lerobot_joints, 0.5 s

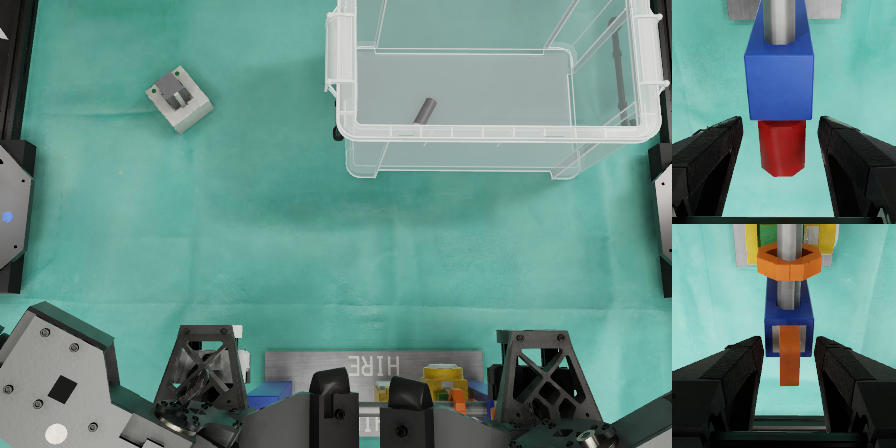R joints 32 9 5 0 79 32, -204 -147 176, 3 -2 -100, 100 1 3, 26. L joints -29 13 3 0 73 -30, -204 107 146, 0 0 -100, -100 -1 0, 42. Camera -132 2 687, 19 1 -98, 1 -100 -1
{"right_j1.pos": 31.8, "right_j2.pos": 8.8, "right_j3.pos": 5.5, "right_j4.pos": -0.3, "right_j5.pos": 78.9, "right_j6.pos": 31.6, "right_grip.pos": 40, "left_j1.pos": -29.0, "left_j2.pos": 13.0, "left_j3.pos": 2.9, "left_j4.pos": 0.1, "left_j5.pos": 73.2, "left_j6.pos": -29.8, "left_grip.pos": 65}

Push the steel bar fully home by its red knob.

{"right_j1.pos": 32.0, "right_j2.pos": 6.3, "right_j3.pos": 2.9, "right_j4.pos": -0.4, "right_j5.pos": 83.3, "right_j6.pos": 31.8, "right_grip.pos": 41, "left_j1.pos": -29.3, "left_j2.pos": 8.3, "left_j3.pos": 3.5, "left_j4.pos": 1.4, "left_j5.pos": 75.0, "left_j6.pos": -30.3, "left_grip.pos": 65}
